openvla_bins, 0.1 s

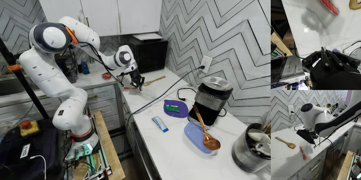R 43 -6 906, 38 88 28, 86 -45 23, 6. Camera 611, -2 -81 -59

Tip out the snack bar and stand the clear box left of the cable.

128 131 130 128 128 128 1
